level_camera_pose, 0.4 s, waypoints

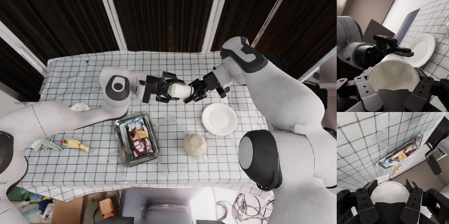R 73 734 390, -83 44 -35, 9 -51 -86, 52. L 44 701 404, 96 28 -6, -28 82 -50, 69. Camera 885, -1 92 40, 100 1 0
R518683348417544465509449414052 L511675351596528494472582450069

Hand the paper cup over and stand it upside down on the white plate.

L504673352596528493472582450085
